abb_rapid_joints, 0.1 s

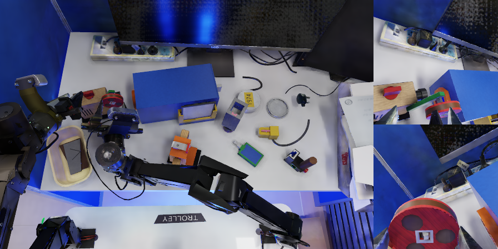R joints 70 138 93 47 64 28, 348 183 148, 99 11 -3, 8 -87 -49, 61. L joints 4 53 44 -16 23 -19, 331 263 235, 85 -32 -42, -11 -88 45, 45. Camera 7 -2 856, 37 -3 -93, -2 -100 3
T_ROB_R: MoveAbsJ [69.7,137.7,92.8,46.8,63.6,27.9], vmax, fine, tool0;
T_ROB_R: g_MoveTo 61.3;
T_ROB_L: MoveAbsJ [4.4,53.0,44.3,-15.8,22.9,-18.8], vmax, fine, tool0;
T_ROB_L: g_MoveTo 44.5;

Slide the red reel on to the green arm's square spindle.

T_ROB_R: MoveAbsJ [69.6,138.2,93.0,47.3,62.2,27.7], vmax, fine, tool0;
T_ROB_R: g_MoveTo 20.7;
T_ROB_L: g_MoveTo 45.1;
